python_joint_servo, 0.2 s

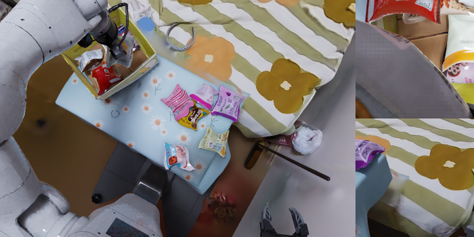R joints -131 -76 151 -123 10 28 72, 250 -403 245, 75 32 -58, 39 -92 -1, 79. L joints -48 -73 99 -83 63 -34 41, 455 333 287, 2 -5 -100, 50 86 -3, 71. Camera 314 22 1039, 4 2 -100, 49 -87 0
right.servo_j([-2.286, -1.324, 2.635, -2.141, 0.177, 0.488, 1.259])
right.gripper.move(0.079)
left.servo_j([-0.836, -1.277, 1.725, -1.452, 1.094, -0.588, 0.715])
left.gripper.move(0.071)

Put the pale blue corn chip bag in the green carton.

left.servo_j([-0.641, -1.296, 1.699, -1.259, 1.139, -0.568, 0.750])
left.gripper.move(0.067)
